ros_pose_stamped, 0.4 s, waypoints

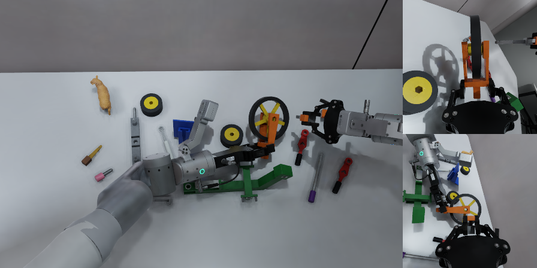R 574 -143 180, 37 81 -45, 85 -10 52, 14. L 562 -57 58, 38 -89 -25, -46 -42 78, 44. Camera 110 81 1052, 44 0 -90, 1 -100 0
right_pose: {position: {x: 0.5744, y: -0.1432, z: 0.1802}, orientation: {x: -0.542, y: -0.658, z: -0.505, w: 0.134}}
right_gripper: {position: 0.0136}
left_pose: {position: {x: 0.5620, y: -0.0570, z: 0.0583}, orientation: {x: 0.786, y: -0.091, z: 0.300, w: 0.532}}
left_gripper: {position: 0.0437}

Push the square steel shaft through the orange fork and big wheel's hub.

right_pose: {position: {x: 0.5605, y: -0.1192, z: 0.1924}, orientation: {x: -0.561, y: -0.579, z: -0.560, w: 0.189}}
right_gripper: {position: 0.0000}
left_pose: {position: {x: 0.5621, y: -0.0568, z: 0.0583}, orientation: {x: 0.786, y: -0.092, z: 0.300, w: 0.533}}
left_gripper: {position: 0.0000}
